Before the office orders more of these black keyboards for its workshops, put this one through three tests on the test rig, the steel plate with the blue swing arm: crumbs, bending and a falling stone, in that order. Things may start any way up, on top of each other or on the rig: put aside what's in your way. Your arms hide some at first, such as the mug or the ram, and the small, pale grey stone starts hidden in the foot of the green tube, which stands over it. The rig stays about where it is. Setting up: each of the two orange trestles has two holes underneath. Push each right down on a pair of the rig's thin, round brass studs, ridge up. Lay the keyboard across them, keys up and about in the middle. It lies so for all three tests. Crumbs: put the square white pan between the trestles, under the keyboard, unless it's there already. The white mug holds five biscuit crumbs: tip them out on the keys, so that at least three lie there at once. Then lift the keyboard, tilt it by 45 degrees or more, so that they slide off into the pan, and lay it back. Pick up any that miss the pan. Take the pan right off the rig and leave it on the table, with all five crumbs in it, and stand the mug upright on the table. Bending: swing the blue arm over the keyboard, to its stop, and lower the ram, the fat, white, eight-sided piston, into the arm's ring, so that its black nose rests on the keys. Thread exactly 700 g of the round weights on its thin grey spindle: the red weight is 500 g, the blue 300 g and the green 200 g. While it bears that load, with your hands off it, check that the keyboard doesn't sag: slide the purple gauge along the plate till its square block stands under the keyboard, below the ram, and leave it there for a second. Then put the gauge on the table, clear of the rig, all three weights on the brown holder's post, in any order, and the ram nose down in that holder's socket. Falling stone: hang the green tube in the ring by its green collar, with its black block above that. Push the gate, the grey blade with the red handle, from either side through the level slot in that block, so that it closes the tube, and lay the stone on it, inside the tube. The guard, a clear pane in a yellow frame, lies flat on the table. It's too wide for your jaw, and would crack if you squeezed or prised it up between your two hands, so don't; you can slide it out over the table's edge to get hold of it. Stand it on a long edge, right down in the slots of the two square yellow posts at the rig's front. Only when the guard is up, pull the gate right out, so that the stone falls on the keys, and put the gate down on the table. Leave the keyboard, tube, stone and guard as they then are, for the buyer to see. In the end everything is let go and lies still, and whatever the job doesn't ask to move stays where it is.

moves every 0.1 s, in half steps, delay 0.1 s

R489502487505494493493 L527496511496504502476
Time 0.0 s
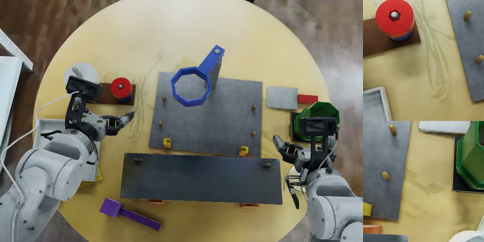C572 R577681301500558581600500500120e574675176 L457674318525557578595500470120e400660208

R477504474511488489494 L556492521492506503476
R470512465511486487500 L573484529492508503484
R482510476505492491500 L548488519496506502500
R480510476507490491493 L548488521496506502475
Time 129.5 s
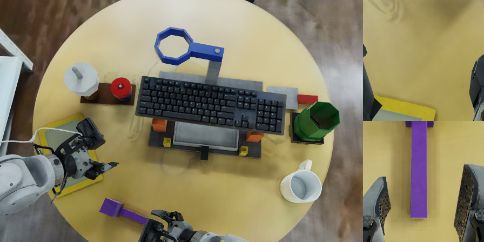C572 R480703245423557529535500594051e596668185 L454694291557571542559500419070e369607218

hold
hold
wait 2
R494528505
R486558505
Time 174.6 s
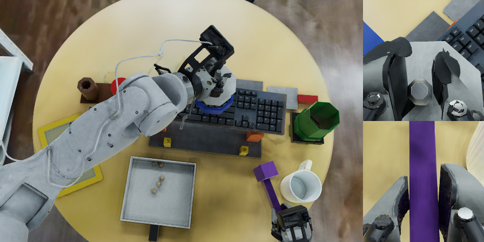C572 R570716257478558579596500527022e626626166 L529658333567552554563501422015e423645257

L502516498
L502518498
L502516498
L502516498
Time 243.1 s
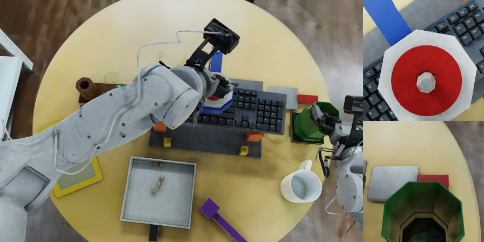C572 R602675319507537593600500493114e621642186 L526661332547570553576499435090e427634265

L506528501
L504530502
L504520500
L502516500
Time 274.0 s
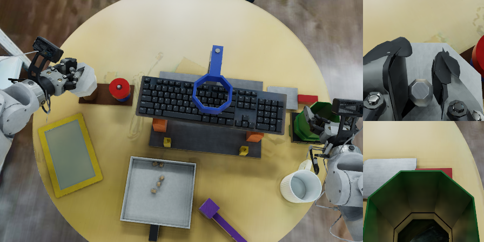C572 R602689323507537593600500492114e617649190 L428693354547550573584500446014e388641232

R500514504
R498516504
R498514504
R498508502498500500460
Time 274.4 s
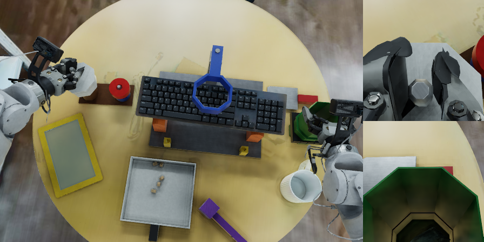C572 R602692324507537593600500492114e616650190 L428693354547550573584500446014e388641232

R500502502498500500460
R500500500500500500460
R500500500500500500460
R500500500500500500460
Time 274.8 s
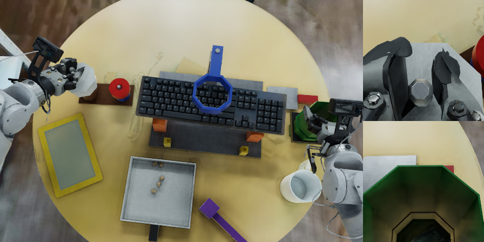C572 R602692324507538592600500492102e616650191 L428693354547550573584500446014e388641232

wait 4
R500482500
R500462500
R502444504
R503436506504500500460
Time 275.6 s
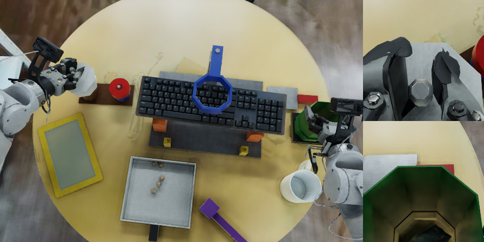C572 R602688324507539592600501492099e617648190 L428693354547550573584500446014e388641232

R503436506504500500460
R500438504504500500460
R502458504
R502478504
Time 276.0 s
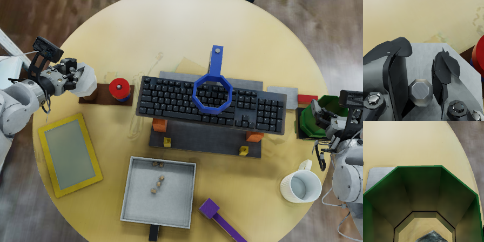C572 R602678324507538592600501492099e619646190 L428693354547550573584500446014e388641232

R502492502
R502492502
R500492502
R500494502
R500496502
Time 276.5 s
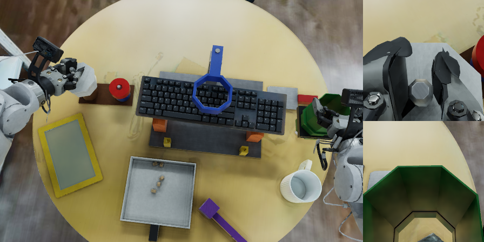C572 R602678324507538592600501492099e619645190 L428693354547550573584500446014e388641232

hold
hold
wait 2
R507472489497500512490 L500500500502500502525
R512446479496498524490 L500500500502500502525
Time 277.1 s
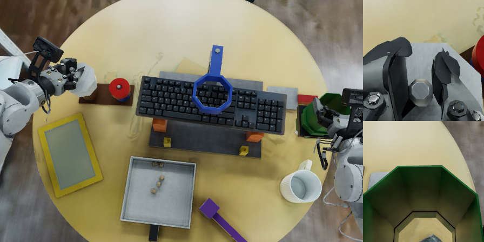C572 R602676324505539592600505492099e620644189 L428692354548549573584500445017e388641232

R514440481500498522490 L498502500500500502520
R510448479499498526490 L492506501
R503448472495496535490 L494504501
R498452476497498534490
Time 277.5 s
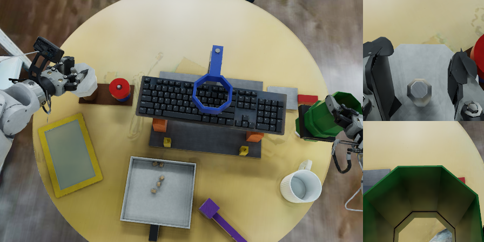C572 R604664319495540591596526494099e623639185 L428693354548549573584500445037e388641232

R488468479499498534490
R478488482497498534490 L498470496
R479494486497498532490 L495440494
R481496490498498524490 L493438495
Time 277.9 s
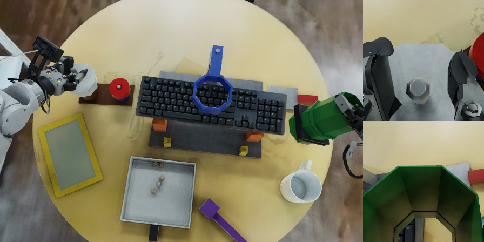C572 R601659316484538591587548495099e624638181 L428687353547550573584500445037e386640231

R477500490500500524490 L495440492
R471502489499500530490e481532490 L499436488
R473504491499498526490e483530492 L499440492
R473504493499498526490 L523454486502506500507
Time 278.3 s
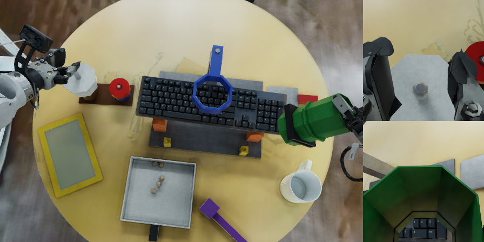C572 R597658314478536591579562494099e622641179 L427677352547549573584501445037e382635229

R467506491499498532490 L544460476500510500507
R475508492500498524490 L536470480500508500500
R475510492498500524490 L538470482502508502506
R469508491499500530490 L548468477500508502506
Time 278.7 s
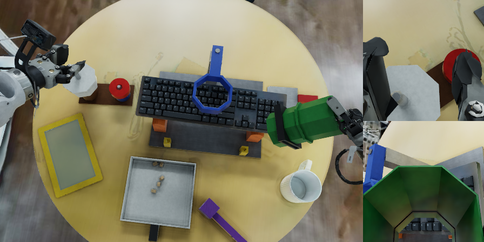C572 R591659313471531591566575495099e618646178 L434669348551549571581501441045e380633228

R473508493498500524490 L540472480502508500500
R473506493498498524490 L540470480502508500507
R467504493499498532490 L548468477500510500506
R473508493500498524490e473530493 L540472482500508500500
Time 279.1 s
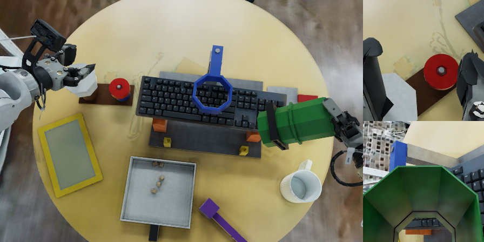C572 R586659312466526590551586495099e615651177 L443664344554550568577502437053e379631228

R477510492498500524490 L540470482502508500506
R473506493499500532490 L550466477502510500506
R477506494498500524490 L540470482502508500500
R477508494498500524490 L540470482500508500507
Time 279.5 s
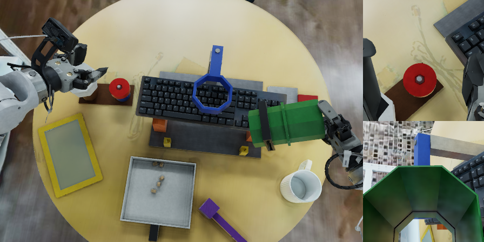C572 R581660311461519590534594495099e609657175 L451658340558549565573502432059e380631228

R473504493499498532490 L552468475500510502506e509510509
R479506492500498524490 L544470482502510500500e509512507
R481506494500500524490 L542468482502508498507
R477504492499500532490 L550464477502510500506
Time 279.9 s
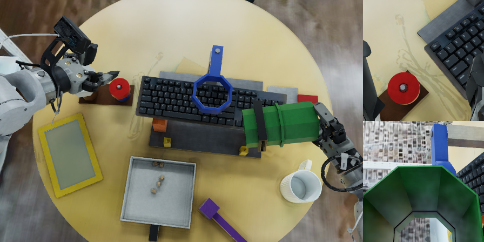C572 R576661310458511590515599495099e604661174 L460653336562550561569503428067e381632230

R479506494498498524490 L544470482502508500500
R481504494498498524490 L544472482500508500506
R477500492499498532490 L552468477500510500506
R481502494500498526490 L544468480502510500500
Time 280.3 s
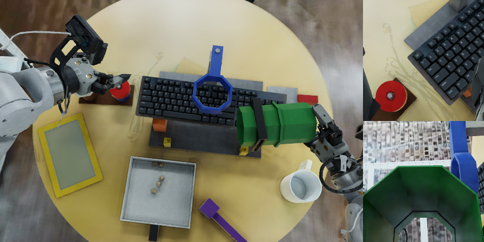C572 R573661309456504590498600494099e600664173 L468648332564550558565504424074e383633233

R485504493500500524490 L542470480502510500507
R481500494499500532490 L552466477500510500507
R481502494498498524490e465518495 L544472480502508500500
R483502494498498524490e464518497 L542470480502508500506
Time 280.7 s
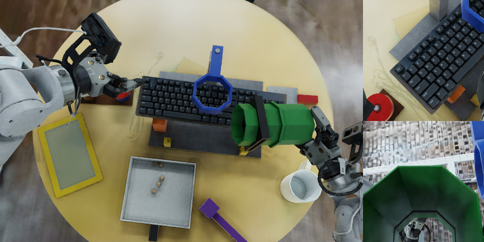C572 R570661308456496590479598494099e594667172 L477642328568550554560504420082e385633237

R483500494499500532490 L550468477500510500506
R485502493500500526490 L544470482502510498500
R483502494500498524490 L544470480502510500507
R479500494499498532490 L552466475500510502506
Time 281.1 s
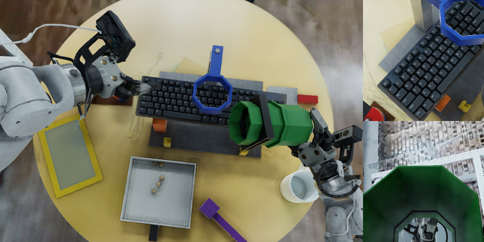C572 R567660307457487590460592494099e586671172 L486637324571550550555505417090e389634242

R484502496498498524490 L544468480502508500500
R481504494498498524490 L542470480502508500506
R481500492499498532490 L550468475500510500506
R483504494500498526490 L544470480502510498500
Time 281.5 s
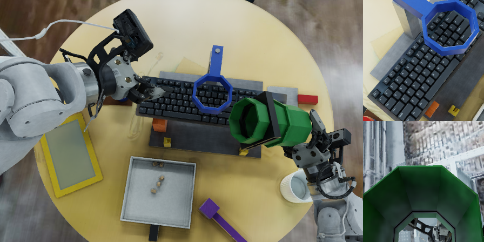C572 R564659306460479589443582493099e581673171 L495630319573550545550506413098e394634247

R481504494500498526490 L544470480502510500506
R479502494499498532490 L552470475500510502506
R481502494500498524490 L542472480500508500500
R481504494500498524490 L542474480502510500505
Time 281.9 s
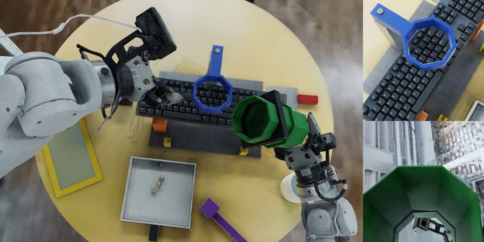C572 R562660305464473589430571493099e574674171 L504625315576550541544506411104e399633253

R479500494499498534490 L552470477500510500500
R482502496499498526490 L540476480500508500500
R481502494500498524490 L542476480502508500500
R481500494501498532490 L552476475500512500500
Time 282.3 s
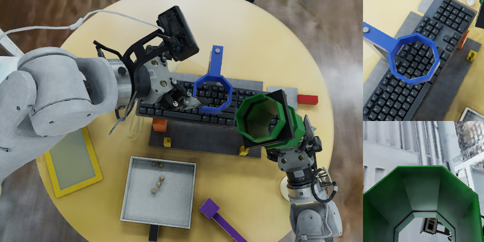C572 R559660304469467589419558493099e569675170 L511621312578550538540507409107e404632257

R484504496500498524490 L542478480500510500500
R482504496500496526490 L540480482502508500506
R479500494501496534490 L552478475502510502506
R481502494500498524490e460500498 L540484480500508500500
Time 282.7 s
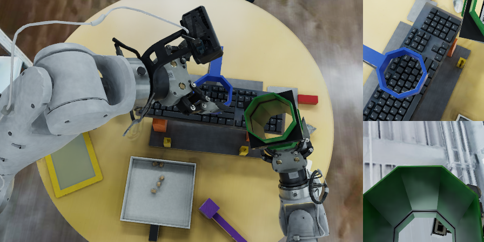C572 R557659304476460589408538492099e562676170 L522616307580551532533508406112e412630262

R483504494498498524490e457500496 L540482482500508500500
R483502494499498534490 L552480477500510502500e533474525
R479502494500498540490 L565476466502514502500e541468528
R475502494500498540490 L563478470502512500500
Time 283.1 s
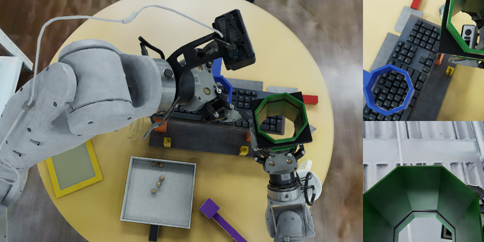C572 R554660303483457589403521491099e554676170 L530613303581551527527508404113e418627266

R475502492500498540490 L565480470500514500500
R475502492502498540490 L565480470500514502500
R481502494500498524490 L559482470502512502500
R488502497501498508490 L552486473502510500500
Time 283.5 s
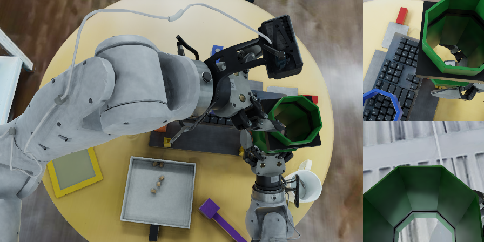C572 R550660302494454589401494490099e546674169 L544609297583552520518509402113e428622270

R496498498 L540490480500508500500e523474510
R496498498 L523494490e509476507
R496498498e514502497 L517494492502504502500
R496498498e516502496 L519494492
